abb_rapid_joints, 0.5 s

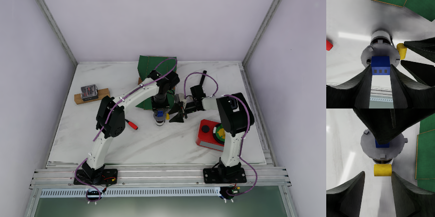R joints 16 112 57 -8 -75 -59, 300 -53 65, -16 96 -24, 99 15 -6, 46. L joints -45 127 118 -75 -9 -53, 307 2 112, 18 5 -98, 15 -99 -3, 30. Camera -184 -6 960, 51 -1 -86, -1 -100 0
T_ROB_R: MoveAbsJ [16.3,112.2,57.2,-8.0,-74.7,-59.0], vmax, fine, tool0;
T_ROB_R: g_MoveTo 45.7;
T_ROB_L: MoveAbsJ [-45.0,127.0,117.6,-75.3,-9.5,-52.9], vmax, fine, tool0;
T_ROB_L: g_MoveTo 29.9;

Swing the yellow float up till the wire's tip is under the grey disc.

T_ROB_R: MoveAbsJ [13.7,86.4,42.3,-12.7,-61.9,-51.9], vmax, fine, tool0;
T_ROB_R: g_MoveTo 46.2;
T_ROB_L: MoveAbsJ [-45.1,128.9,117.1,-74.7,-9.1,-53.5], vmax, fine, tool0;
T_ROB_L: g_MoveTo 0.0;
